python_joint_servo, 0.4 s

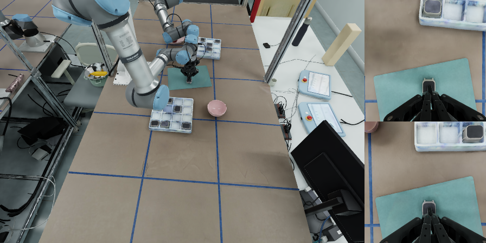R joints 27 -49 86 -87 107 162, 411 -65 34, 0 0 -100, -100 2 0, 0. L joints -27 -136 -82 -96 -108 -160, 418 44 32, 0 0 -100, 100 -1 0, 1. Camera 408 -1126 995, -2 57 -82, 100 6 2
right.servo_j([0.466, -0.849, 1.503, -1.511, 1.870, 2.819])
right.gripper.move(0.000)
left.servo_j([-0.468, -2.376, -1.425, -1.668, -1.884, -2.799])
left.gripper.move(0.001)

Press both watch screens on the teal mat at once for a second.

right.servo_j([0.470, -0.861, 1.536, -1.535, 1.873, 2.816])
left.servo_j([-0.471, -2.373, -1.437, -1.658, -1.886, -2.797])
left.gripper.move(0.000)
